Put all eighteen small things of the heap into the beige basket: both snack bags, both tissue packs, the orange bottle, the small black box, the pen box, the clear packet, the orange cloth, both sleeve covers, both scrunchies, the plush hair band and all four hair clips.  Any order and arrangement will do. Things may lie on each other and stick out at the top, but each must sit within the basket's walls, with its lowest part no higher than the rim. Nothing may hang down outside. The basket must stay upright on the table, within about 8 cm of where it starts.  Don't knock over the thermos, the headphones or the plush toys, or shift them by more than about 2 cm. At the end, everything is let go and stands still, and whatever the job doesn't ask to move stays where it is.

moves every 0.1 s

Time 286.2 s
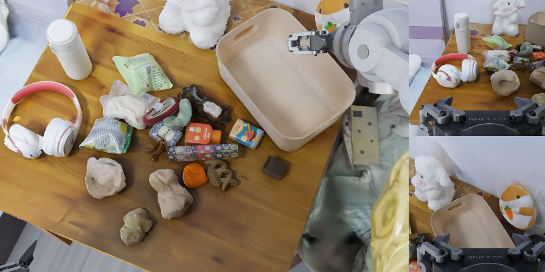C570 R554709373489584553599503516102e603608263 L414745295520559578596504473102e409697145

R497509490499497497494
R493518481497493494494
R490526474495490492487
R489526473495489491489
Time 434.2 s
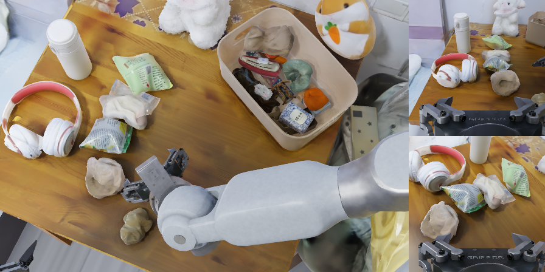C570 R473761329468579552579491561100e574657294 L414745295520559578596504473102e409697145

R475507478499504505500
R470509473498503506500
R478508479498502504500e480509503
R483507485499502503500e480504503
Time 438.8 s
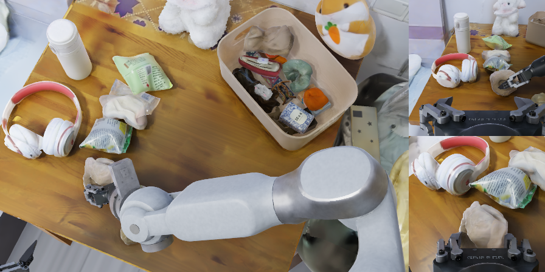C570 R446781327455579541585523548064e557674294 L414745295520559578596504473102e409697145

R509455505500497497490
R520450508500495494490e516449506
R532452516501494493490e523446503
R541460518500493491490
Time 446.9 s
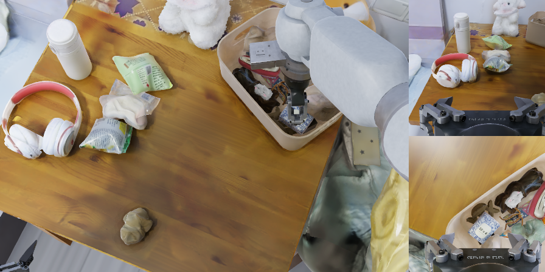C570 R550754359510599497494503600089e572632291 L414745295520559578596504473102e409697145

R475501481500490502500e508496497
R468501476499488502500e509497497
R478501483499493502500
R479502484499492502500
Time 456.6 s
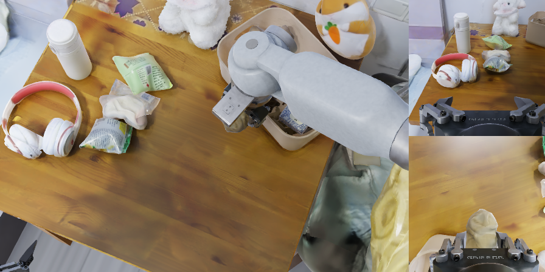C570 R525752355499599513424491565048e586644289 L414745295520559578596504473102e409697145

R521496519501504499490
R524495522501504499490
R529494527502505499490
R521497519502504499490
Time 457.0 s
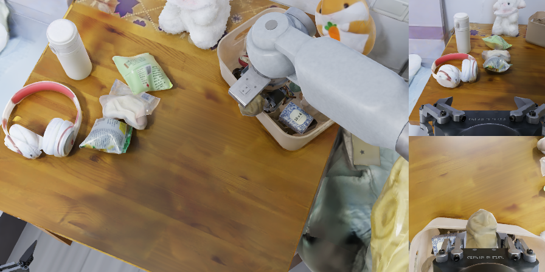C570 R532751363501599515427491568048e586644289 L414745295520559578596504473102e409697145

R521498518501504499490
R524498521501504500490
R530497527502505499490
R521499518501504499490
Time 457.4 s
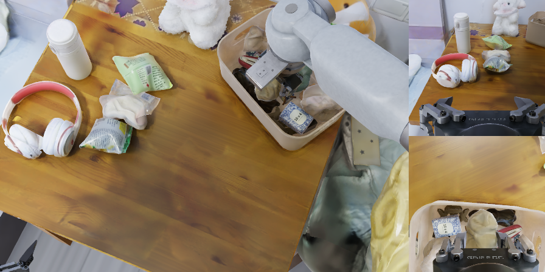C570 R541749371503599517431490571048e587645289 L414745295520559578596504473102e409697145

R521501518501504499490
R522503522501503500490
R529503527502504499490
R521502519501503499490e493502503
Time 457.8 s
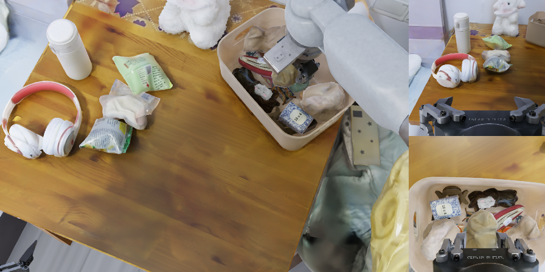C570 R551750379505598518434489575048e585648290 L414745295520559578596504473102e409697145

R517507517501503500490e491504504
R521512521502503499490
R526514522502504499490
R518511515501503499490
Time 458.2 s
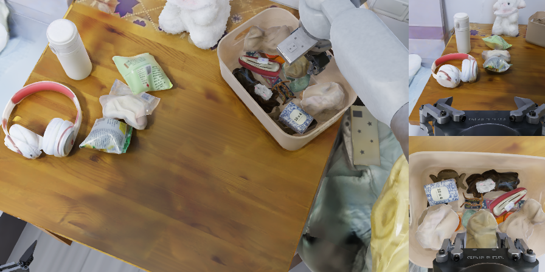C570 R558754386506598519437488577048e582651291 L414745295520559578596504473102e409697145

R509513509
R503517505
R503519502
R503515501
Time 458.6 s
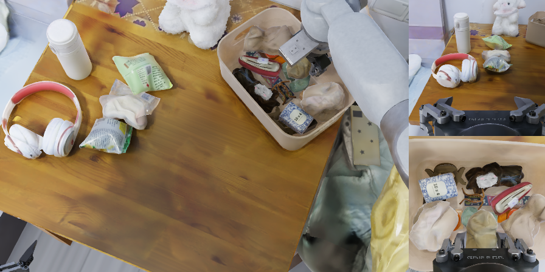C570 R560760388506598520438488577048e579656292 L414745295520559578596504473102e409697145

R502511502500501500490
R501509502
R501508502
R501508501
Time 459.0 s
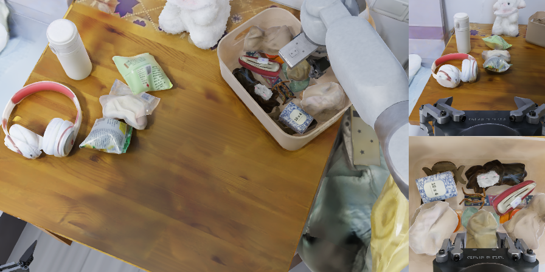C570 R561764389506598520439488578048e577659293 L414745295520559578596504473102e409697145

R502508501
R501508501
R501504501e496498501
Re497496501
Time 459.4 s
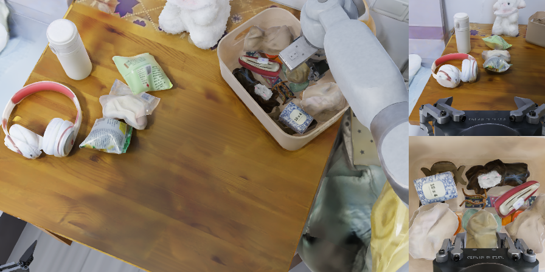C570 R561767389506598519439488578048e576660293 L414745295520559578596504473102e409697145

R502499501
hold
hold
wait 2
R499503500
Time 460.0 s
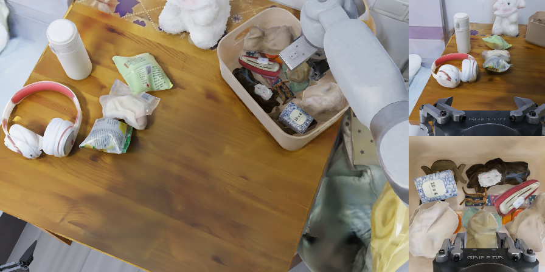C570 R561766389507598520439488578048e575660293 L414745295520559578596504473102e409697145

R500506500
R500507500
R501507500
R500508500
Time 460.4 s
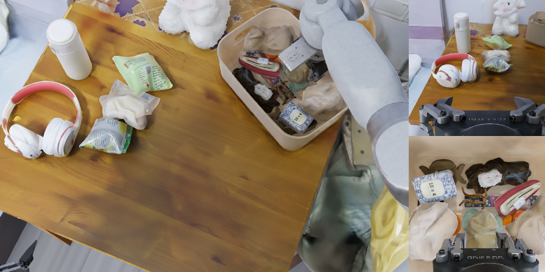C570 R561768390506598520439488578048e574661293 L414745295520559578596504473102e409697145

R500508499
R500508499
R500500500
R500500500
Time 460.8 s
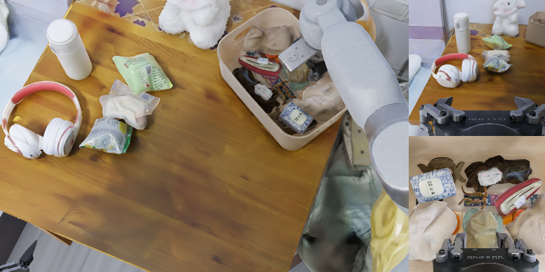C570 R561769390507598520439488578048e574662293 L414745295520559578596504473102e409697145

hold
hold
hold
hold
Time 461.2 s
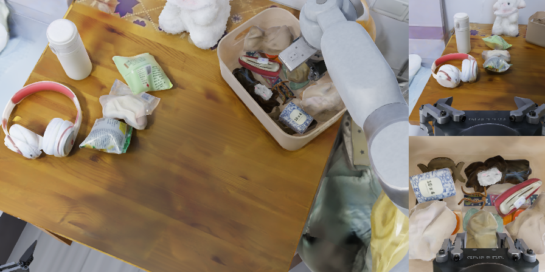C570 R561769390507598520439488578048e574662293 L414745295520559578596504473102e408697146

R500501499500500500517 L505502511500504505500
R500501499501500500517 L510504522500508509500
R500487497501500500515 L515503531500512512500e446501536
R502472494500501500506 L515506532500513514500e440495544
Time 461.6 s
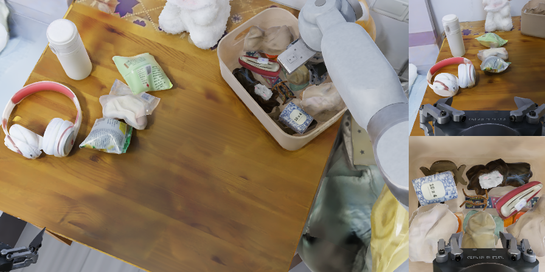C570 R561767389507598520439488578063e576659293 L418746305521562576591517461102e394698156

R502464495502508502500 L515506531500514514500
R500466493503514504500 L513507529500514513500
R500471491503516505500 L511506529500514513500
R501473491503516505500 L511507528500514514500e454478556
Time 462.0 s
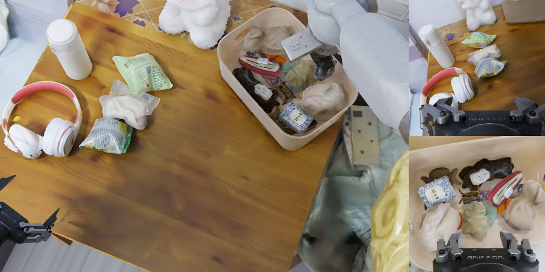C570 R562754386506597522456483588064e585649290 L424748317523566572576534444102e375695176

R502476491503516506500 L511506528501515514495e456471558
R503477491503516506500e519479489 L511507526500516513495
R505478492503517506500e518480488 L509507526500515512495
R507479491503517504500 L509506526501515512500
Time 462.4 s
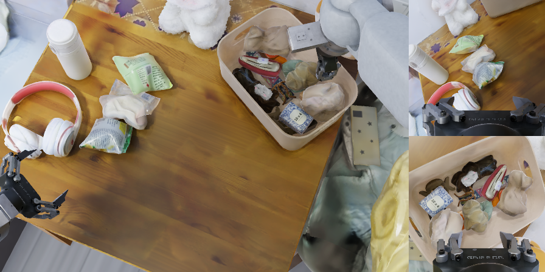C570 R564746382504597525481477595064e593643285 L430750328527570567554546430097e361683200

R508481491503516505500 L509506525501515512500e479453562
R505480491504516506500 L508506525501515513500e484450563
R507481491504517506500 L506506525501515513500
R507482490503516506500 L506507525501516512500
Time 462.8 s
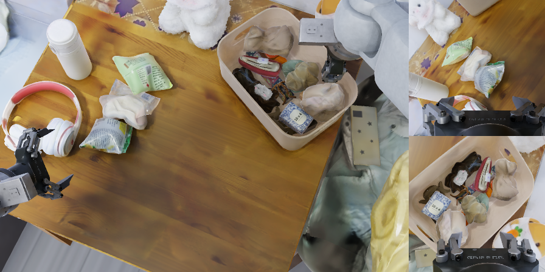C570 R566739378503596528507472596064e601639280 L434752337529573561527555421096e357673221

R508482490503516507500 L511506526501516510500
R509482490503516507500e517488484 L510504527502515509500
R510483489503516507500e516486483 L510504527502515509500
R512483489503516505500 L509505527502516509500
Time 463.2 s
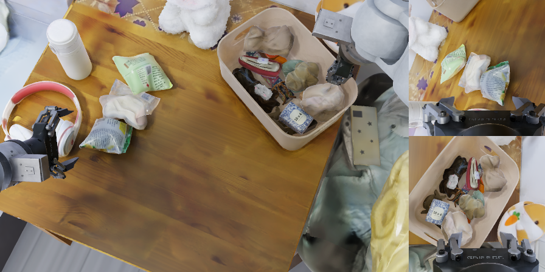C570 R569733374500595531532470590064e607634273 L440754348532576556500559420096e363686231

R514485488503517506500 L510505527502516509495
R514484488503516506500 L508506527501516509495
R518483488502516505500 L510506527501516508500
R517483487502516505500e497465483 L509506528502516508500
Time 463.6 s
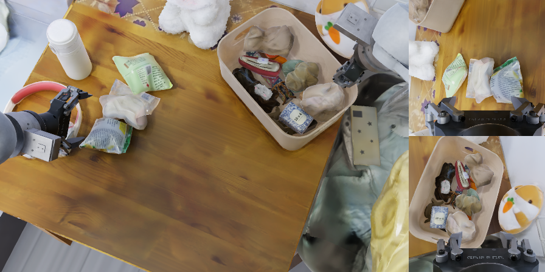C570 R573727369497594535556473578064e608622267 L445755358536579550473560425092e370693244

R518483487503516505500e499468481 L510506528502517508500
R516483485502515505500 L509506528502517508500
R518482483502516506500 L509507530503516507500
R519481483502516507500e508480474 L510508530502516507500
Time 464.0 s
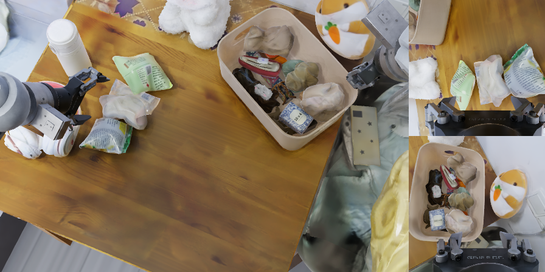C570 R578721365497592538573476564064e609614260 L450757367539581545451559436092e377696255

R512488488501509504500e499481485 L510508529502516507500
R506495495 L508506527502514505500
R502501498 L505507521501510504500e520504520
Re485486503 L504506517501507503500e517503516
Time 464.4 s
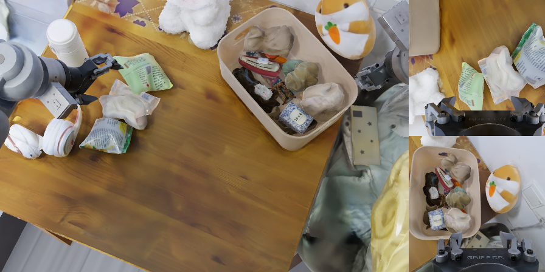C570 R581717362497592539579478557064e609609256 L454760377541583539434556450092e386697266

Re481482503 L505505514501506502500
R503499498 L503504512501504502500
L503505509500504501500
Re480484503 L503504507500503501500
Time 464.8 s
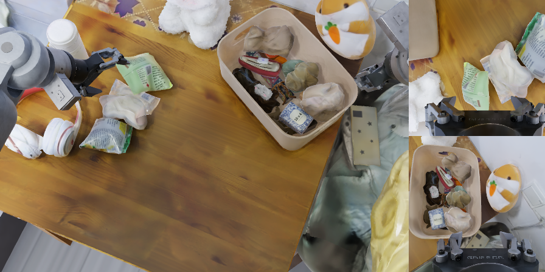C570 R581718362497592539579478558064e606606257 L457761381542583536429555456092e390697270

Re474480505 L501503507501502501500
R503499500 L503502506501503501500
L503502506500503501500e502491508
Re477485504 L503502506500503501500e501490508
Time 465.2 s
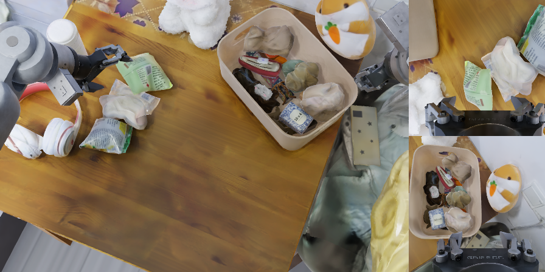C570 R580718362497592539579478558064e601602258 L458762384542584536427554459092e392696273

Re472483505 L501502504
R503498501 L500502502
hold
hold
